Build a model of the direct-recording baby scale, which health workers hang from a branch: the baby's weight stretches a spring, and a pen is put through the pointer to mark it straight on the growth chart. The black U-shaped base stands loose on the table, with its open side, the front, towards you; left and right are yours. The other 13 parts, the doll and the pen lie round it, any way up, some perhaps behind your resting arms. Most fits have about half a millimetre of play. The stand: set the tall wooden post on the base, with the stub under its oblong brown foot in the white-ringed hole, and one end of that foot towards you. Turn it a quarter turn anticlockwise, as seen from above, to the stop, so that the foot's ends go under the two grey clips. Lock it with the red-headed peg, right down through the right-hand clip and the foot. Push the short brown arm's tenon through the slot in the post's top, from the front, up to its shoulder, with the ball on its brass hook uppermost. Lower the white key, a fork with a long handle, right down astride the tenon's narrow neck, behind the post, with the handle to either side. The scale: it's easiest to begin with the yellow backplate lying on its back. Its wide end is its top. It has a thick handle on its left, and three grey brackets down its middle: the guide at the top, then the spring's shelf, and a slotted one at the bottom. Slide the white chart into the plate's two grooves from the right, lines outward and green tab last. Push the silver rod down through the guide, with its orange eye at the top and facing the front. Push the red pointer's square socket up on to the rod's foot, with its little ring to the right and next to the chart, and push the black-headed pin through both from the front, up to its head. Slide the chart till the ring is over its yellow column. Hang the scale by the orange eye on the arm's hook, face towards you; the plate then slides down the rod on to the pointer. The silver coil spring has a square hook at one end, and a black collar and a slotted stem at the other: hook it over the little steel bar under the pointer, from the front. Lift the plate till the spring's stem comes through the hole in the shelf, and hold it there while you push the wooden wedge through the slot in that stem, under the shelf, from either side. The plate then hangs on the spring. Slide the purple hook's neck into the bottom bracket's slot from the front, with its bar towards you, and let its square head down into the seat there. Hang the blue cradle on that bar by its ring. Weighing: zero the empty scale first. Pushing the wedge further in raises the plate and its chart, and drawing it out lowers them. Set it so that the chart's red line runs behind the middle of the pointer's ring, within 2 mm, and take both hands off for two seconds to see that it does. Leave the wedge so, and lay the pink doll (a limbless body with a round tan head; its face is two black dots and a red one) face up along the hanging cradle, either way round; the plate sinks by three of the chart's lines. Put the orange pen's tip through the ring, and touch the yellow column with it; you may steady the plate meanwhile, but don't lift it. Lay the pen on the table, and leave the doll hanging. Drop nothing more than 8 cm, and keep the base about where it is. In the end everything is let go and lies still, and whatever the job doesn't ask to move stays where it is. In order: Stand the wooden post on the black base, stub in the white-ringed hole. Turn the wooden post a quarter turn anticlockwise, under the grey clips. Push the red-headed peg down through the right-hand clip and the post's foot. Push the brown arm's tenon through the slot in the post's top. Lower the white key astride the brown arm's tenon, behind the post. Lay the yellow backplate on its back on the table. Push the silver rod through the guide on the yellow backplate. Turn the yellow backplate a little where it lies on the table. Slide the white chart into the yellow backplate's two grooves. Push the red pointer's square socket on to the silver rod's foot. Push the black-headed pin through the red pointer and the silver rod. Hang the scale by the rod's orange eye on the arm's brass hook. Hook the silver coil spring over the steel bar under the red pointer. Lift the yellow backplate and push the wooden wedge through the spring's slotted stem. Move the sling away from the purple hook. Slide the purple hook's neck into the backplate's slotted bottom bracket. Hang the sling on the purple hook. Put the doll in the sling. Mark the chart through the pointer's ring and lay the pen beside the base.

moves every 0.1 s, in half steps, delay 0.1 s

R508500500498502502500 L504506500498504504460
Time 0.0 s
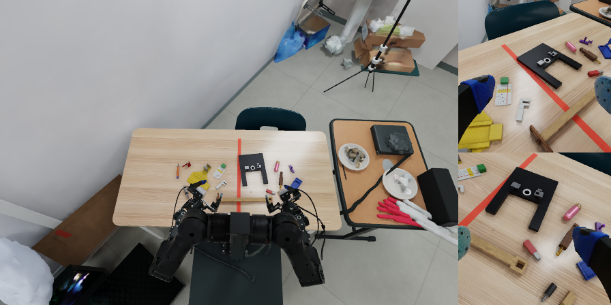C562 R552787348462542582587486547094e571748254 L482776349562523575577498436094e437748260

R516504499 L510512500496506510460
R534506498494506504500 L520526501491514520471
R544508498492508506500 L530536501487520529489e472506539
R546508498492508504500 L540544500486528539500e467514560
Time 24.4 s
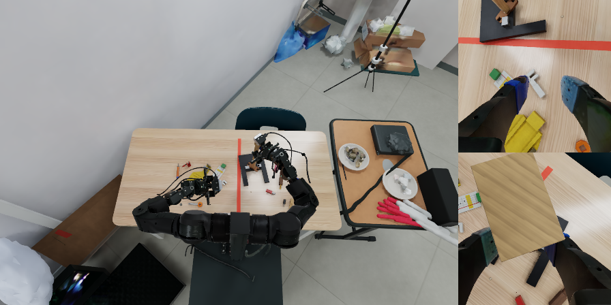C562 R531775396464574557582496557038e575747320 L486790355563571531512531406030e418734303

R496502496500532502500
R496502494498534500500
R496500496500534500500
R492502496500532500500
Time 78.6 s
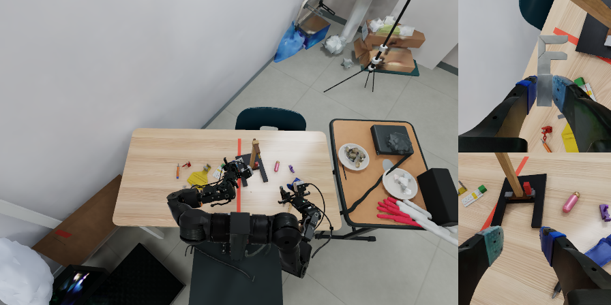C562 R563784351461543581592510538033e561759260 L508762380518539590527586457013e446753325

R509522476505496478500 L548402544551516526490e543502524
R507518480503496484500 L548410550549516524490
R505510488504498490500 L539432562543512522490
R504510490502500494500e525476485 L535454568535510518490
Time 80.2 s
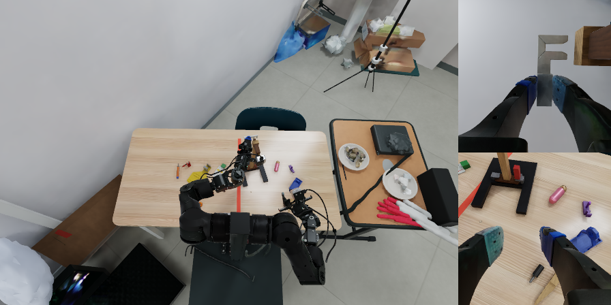C562 R565788347465546582592497540033e571749254 L520748400526502596501600498013e456752331

hold
hold
hold
L498500500
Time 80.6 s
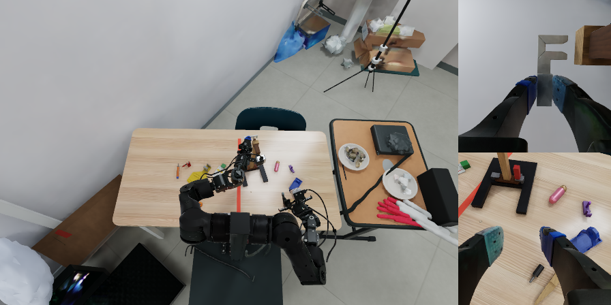C562 R565788347465546582592497540033e572748254 L520748400527502596501600498013e456753331

L498500498504500500490
L498502498
L498506500
L498510500
L498514500e505514488
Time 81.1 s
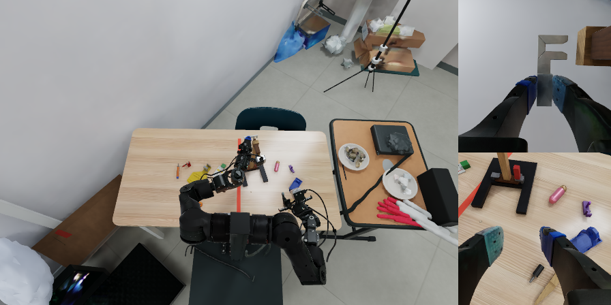C562 R565788347465546582592497540033e572748254 L520747400527500596503600500013e456753330

L500510496e505516486
L498504494
L504496490
L504496490
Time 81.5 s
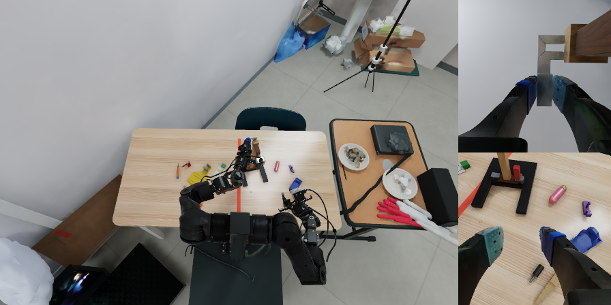C562 R565788347465546582592497540033e572748254 L520749399527500596501600499013e456755328

L502498492
L500498496
hold
hold
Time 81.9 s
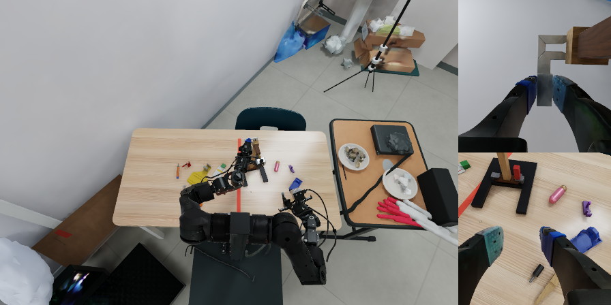C562 R565788347465546582592497540033e572748254 L520749398527500596502600499014e456755328

hold
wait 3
L500506500
L500510500
L500516500
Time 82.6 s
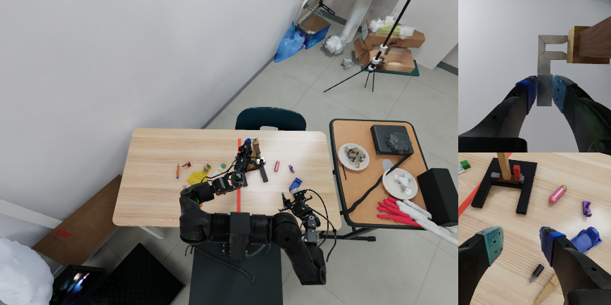C562 R565788347465546582592497540033e572748254 L520749398527499596502600500014e456755328

L500518500
L500518502
L500518502
L500520502
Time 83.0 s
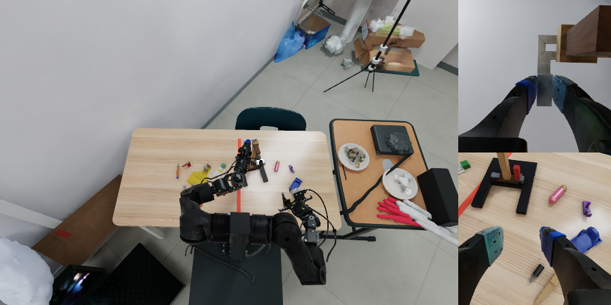C562 R565788347465546582592497540033e572748254 L520751398526499597503600501014e457756327

L502522502e507512488
L502524502e507514488
L500520504
L500510504
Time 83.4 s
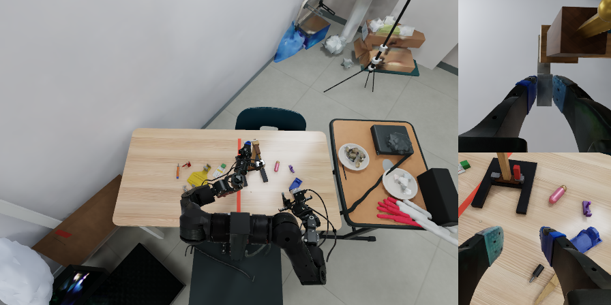C562 R565788347465546582592497540033e572748254 L520755398526499596502600500014e457758325

L500506502
L500506500
L502506500
L502506500
L500506500
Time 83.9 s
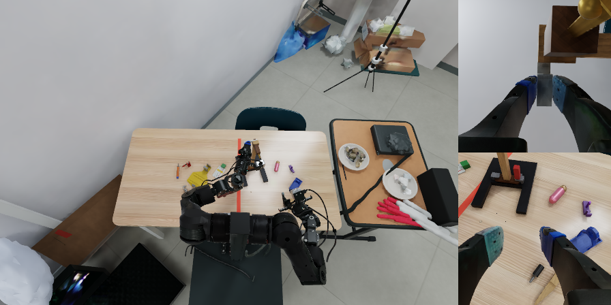C562 R565788347465546582592497540033e572748254 L520755398526499596502600501014e457758325

L500504500
L500504500
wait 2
L500502500498498500514
L500502500498498500512
L500500500500500500509
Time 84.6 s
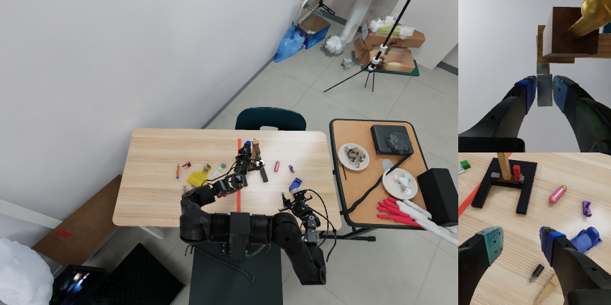C562 R565788347465546582592497540033e572748254 L520756398526500596501600499024e457758325

L500494500
L498494502
L500494502
L498496490
L493498480
L486502459498500500500
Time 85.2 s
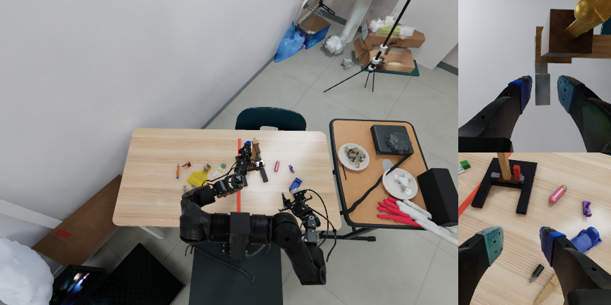C562 R565788347465546582592497540033e572748254 L520755397526500596502600500024e456759324

L477508441
L456530446479492489528
L432554461463482478528e469522443
L417564472457476474515e469520439
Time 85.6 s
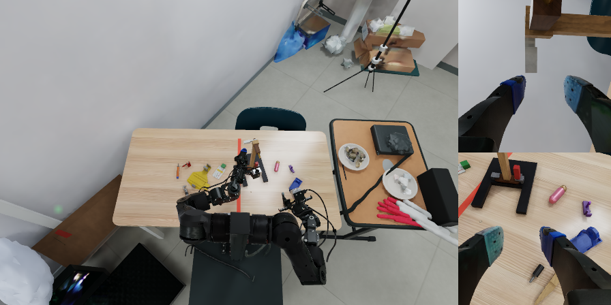C562 R565788347465546582592497540033e572748254 L511762387521511597510599486049e450761317

L413568472455476472500
L413566474455476474500
L413566474455474474500
L413564474455474474500
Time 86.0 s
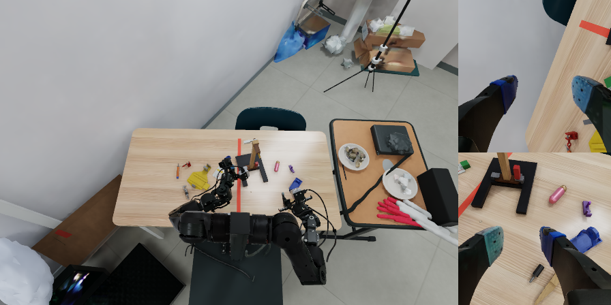C562 R565788347465546582592497540033e572748254 L492779380509546589536581455051e442762306

L411566474455474474500
L409564476457474474500
L411564476457474474500
L411564476455476476500e473484469
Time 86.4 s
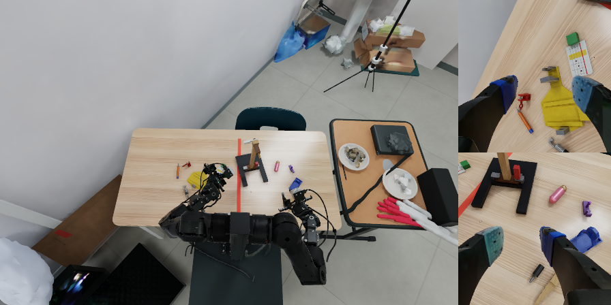C562 R565788347465546582592497540033e572748254 L477791374506569572558557441051e436759300

L409566476455476476500e477486473
L409568476455474476500
L407570476455474478500
L417560480461478480500
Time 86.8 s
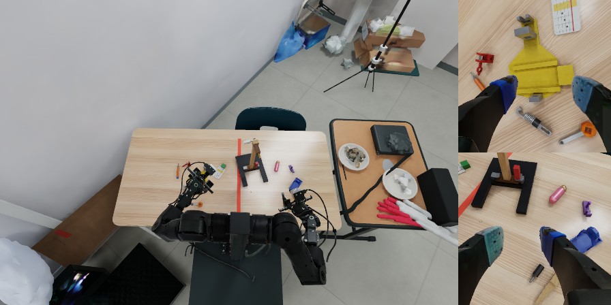C562 R565788347465546582592497540033e572748254 L459807368512589544577519439051e431756296

L427552481467480483500
L443540487473484487500
L454528494480488491500
L470524501488492495500
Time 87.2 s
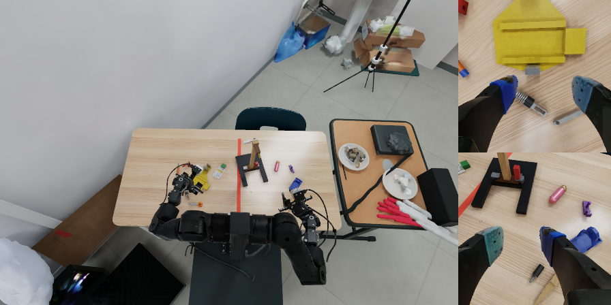C562 R565788347465546582592497540033e572748254 L450814365518594530583502445051e430755297

L482526503494494498500
L494520502
L504514504
L502506504
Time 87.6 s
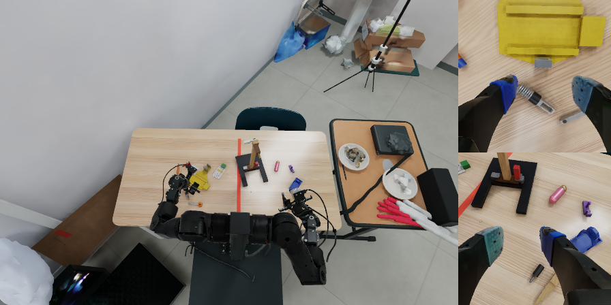C562 R565788347465546582592497540033e572748254 L447818365517595527585500448051e431755299

L502500504
L502498504
L502498504
L502498504
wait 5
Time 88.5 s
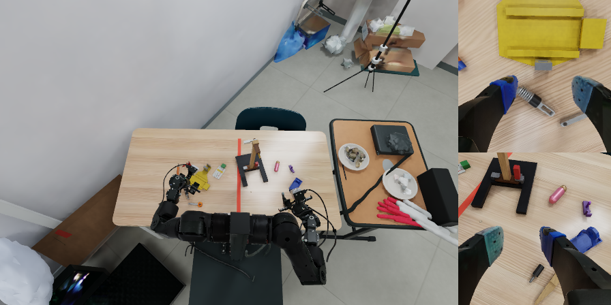C562 R565788347465546582592497540033e572748254 L447818365517595528585500448051e432756299

L502514504500500500483
L504526506502502500483
L506532504500502498490
L502528502
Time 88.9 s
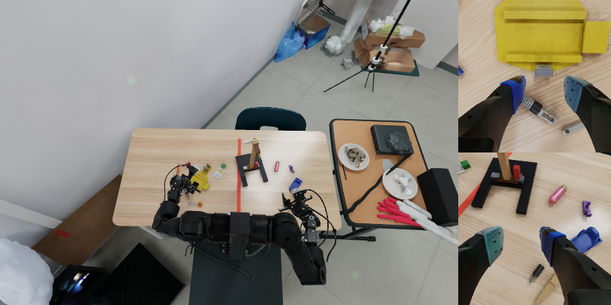C562 R565788347465546582592497540033e572748254 L448822366518594528584500446035e433757300

L500520504
L500512502
L500510502
L500512502
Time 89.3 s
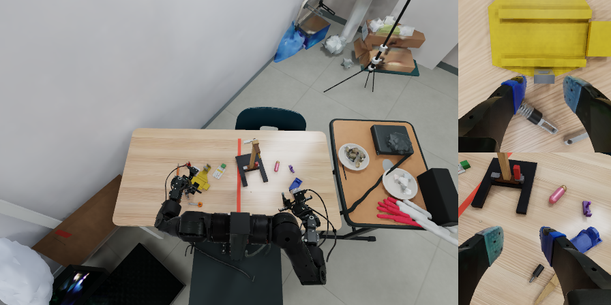C562 R565788347465546582592497540033e572748254 L448825367518594528585500447035e435758302

L500514500
L502514500
L500512502
L500506502500500500466e494494506
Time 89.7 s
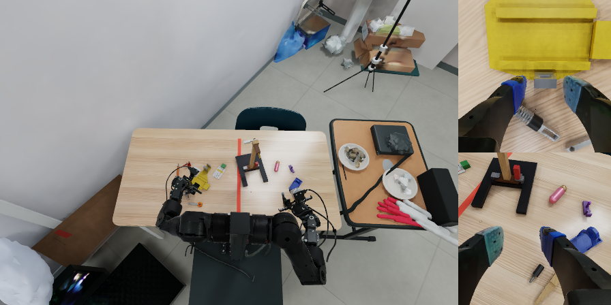C562 R565788347465546582592497540033e572748254 L449828367519594528584499446027e435758303

L500502500500500500466e492494504
L494500498500498500480
L494500500500498500481
L494500500500498502481
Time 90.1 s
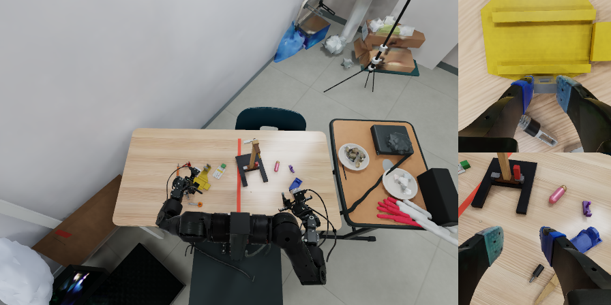C562 R565788347465546582592497540033e572748254 L450828367519594528584499446020e435758303

L494500498
L494500498
hold
hold
hold
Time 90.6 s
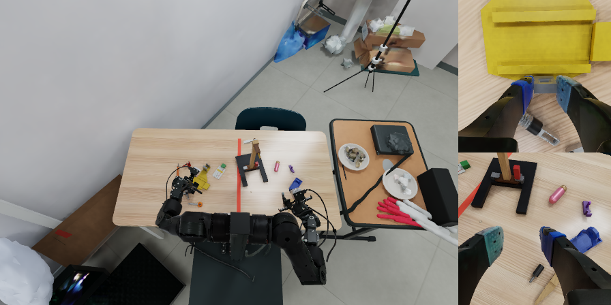C562 R565788347465546582592497540033e573748255 L449828367518594528585500447020e434758303

R490500498498496500507 L500490500
R480498497496492500507 L500480500
R454496494490482504500e537476510 L506456502502506498490
R436494491486476507500e547472518 L510438506506508498490
R413494486484464503500 L524444509516532499490
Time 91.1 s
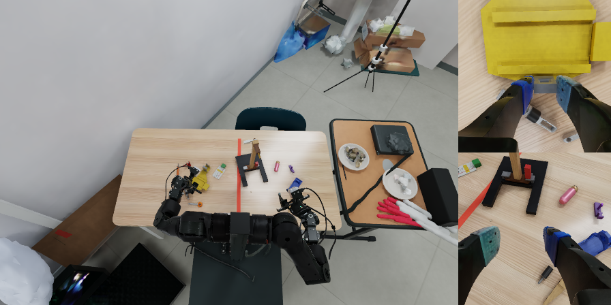C562 R558787347456550575587502549040e577746257 L449822366518595527583500444020e432756302

R397492485482458501500 L544458508524556501490
R387486487488448495500 L550468502526566501490
R385486485494444490500e545500574 L552470500526566501490
R385486485499442482500e536510586 L550468502526566501490e475466515
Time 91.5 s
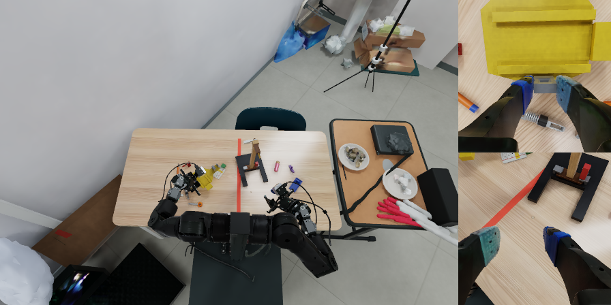C562 R537786344437558551567506574040e583746267 L457815368529590533552514416020e428752301

R387488483503440474500 L554466504526566499490e475462523
R387484485513440467500 L550464506526566501490
R387484487518440465500 L550464506526566501490
R403482488521452469500 L552462506528566499490
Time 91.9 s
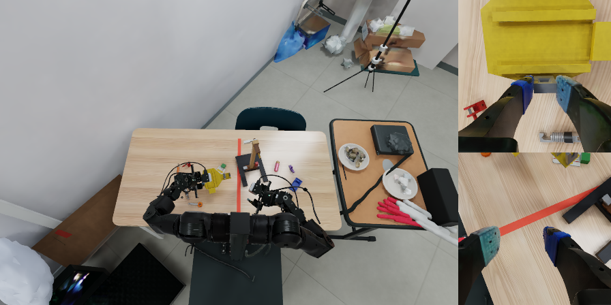C562 R515785340437573528531491595040e583753284 L466809368543585531506532405020e425746305

R424484491521462473500e458530584 L552462506526566499490
R442490493517472477500e467516572 L550462506526564501490e498470542
R454492496517478479500 L548462506526564501490e500468546
R464494494511482485500 L546464506526566501490
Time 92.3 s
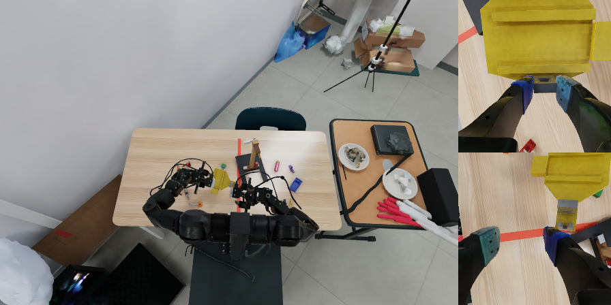C562 R503784339446581524507475597040e575759299 L476802369556580522462548421020e425742312

R470494495510484490500 L546466506526564501490
R480496499508490490500e494490542 L552464506526564499490
R486498499504494494500e502484542 L552462506526566499490
R496500502504496496500 L550464506526566501490
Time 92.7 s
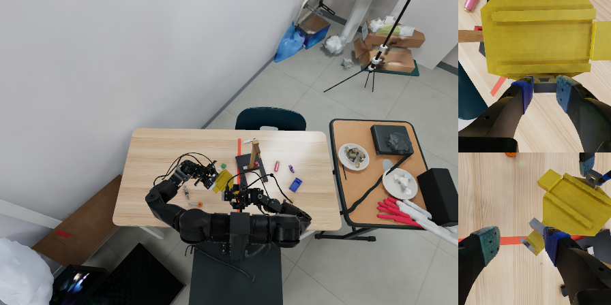C562 R498782338449582525498470595040e571760305 L485796370561578509431559458020e427738320

L550464506526564501490
L544468504522554501490
Re509488516 L536474504518546501490e531510527
Re511486518 L528480503514538501490e529516519
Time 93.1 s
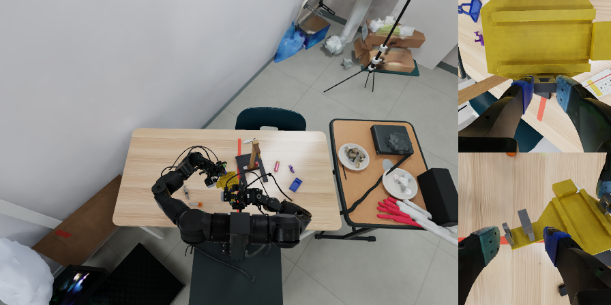C562 R498783338449582525498470595040e572758307 L493791371560580496420560500020e433737328

L528480505510528498490
L522486501508522498490
L518486503508518500490
L512490501504514500490
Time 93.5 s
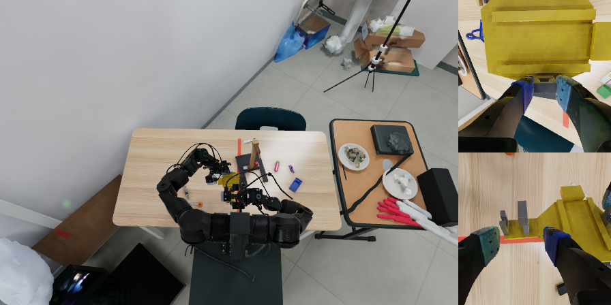C562 R498783338450583525497470595040e573757309 L497788371559580491422560517020e436738330

L510490502504510500490
Re507488512 L506494502
Re507490512 L506494502
L506496500
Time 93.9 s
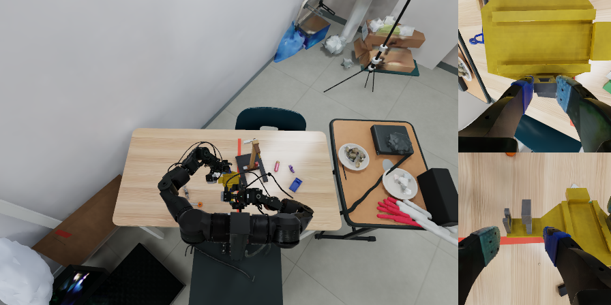C562 R498783338449583525497470595040e573756310 L498788371559580491422559520020e437737331

L506496500
L506496500
L504496500
L504496500
L502496500
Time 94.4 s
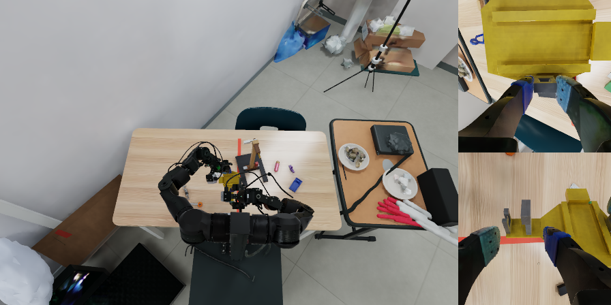C562 R498783338449583525497470595040e573756310 L498787372559580491422559521020e437737332

hold
hold
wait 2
R496514506500498500487
R494524510500498500487
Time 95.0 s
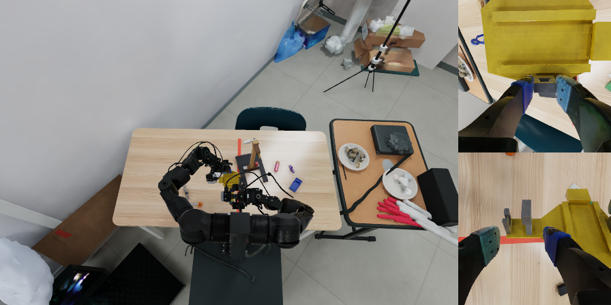C562 R498783339449582524497470595034e573756310 L498787371559580490422559521020e437737332

R497528512502498500493
R498516506
R496514502
R492514502
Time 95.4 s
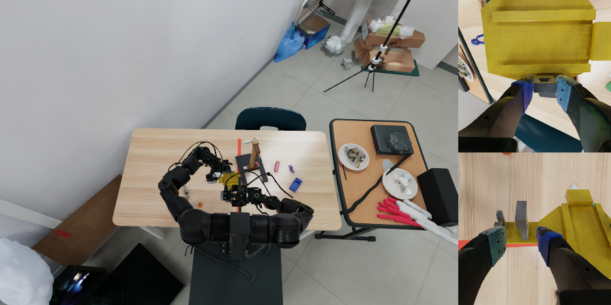C562 R497787341449582525497469595028e573756310 L498787371559580490422559521020e437737332

R492516502
R492514500
R492512502
R490514500
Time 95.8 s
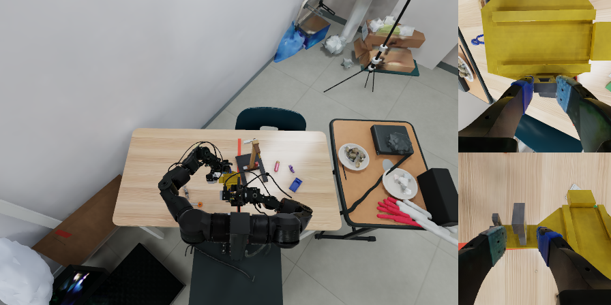C562 R496790342449582525497469595028e572757310 L498787371559580490422559521020e437737332

R492508500
R496504498
hold
hold
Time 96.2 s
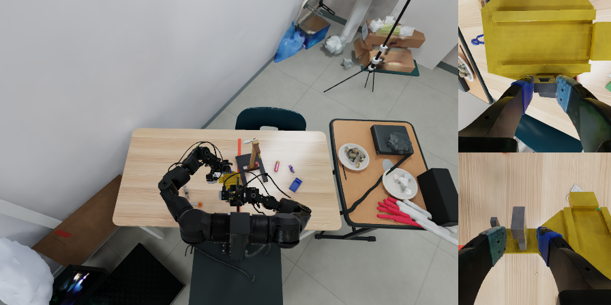C562 R495791342449582525497469595028e571757310 L498787371559580490422559521020e437737332

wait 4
R496506500500500500495
R494510500500500500495
R492510498
R496504498498500500477
R498502500498500500477
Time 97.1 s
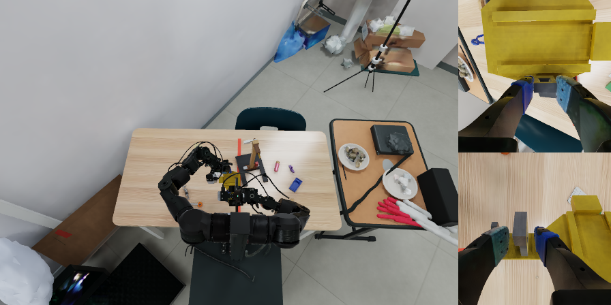C562 R494792342449582525496469595011e570758310 L498787371559580490422559521020e437737332

R500500502500500500490
R500500502500500500490
R500500502500502500490
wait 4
L502500500498500500514
L502500500498500500514
L502500500500500498512
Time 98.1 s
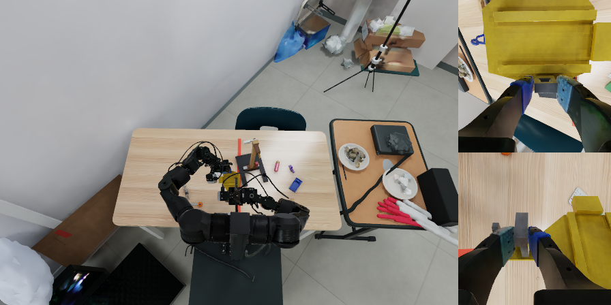C562 R494793342449583525496469595011e570758310 L499787371560580489423560521031e438737332

L494504502
L494506502
L496504500
hold
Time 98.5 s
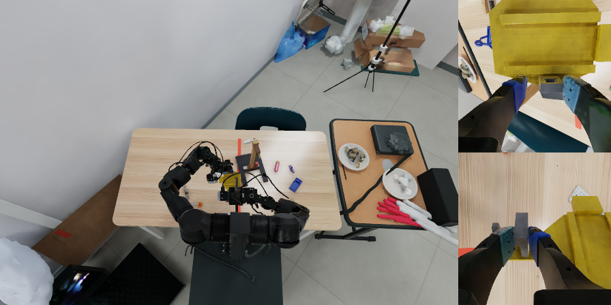C562 R494793342449583525497469595011e570758310 L499787371560579489423561521033e437737332

L492496500
L486486503
L478472507
L476460509
R498508498498498506490 L478462509
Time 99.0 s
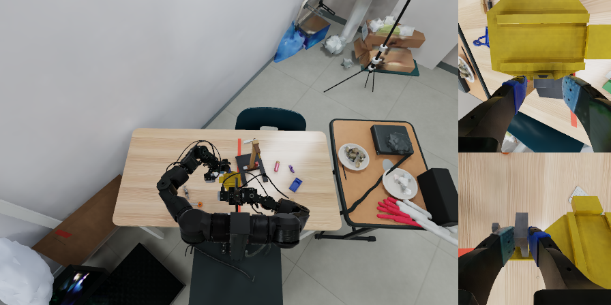C562 R494793342449582525497469595011e570758310 L495783372559580489423560521033e436736331

R494516496495498512490 L482470507
R492538494489498525490 L488478505
R486552493484498535490 L494482504
R483574489476498547490 L498490502
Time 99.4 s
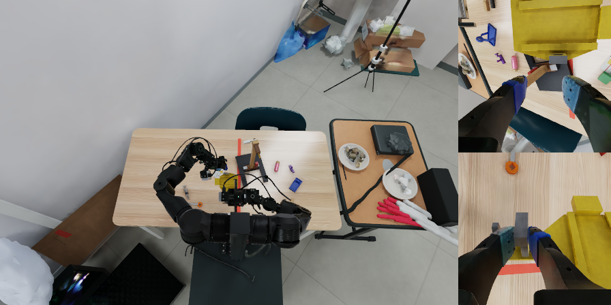C562 R489797340432572517499476597011e571759307 L492779372559580489423560521033e434734331

R477584489475498557490 L500494502
R485586489474498549490 L500494502
R485576487476496543490 L500496502
R487562489481498531490 L500494502
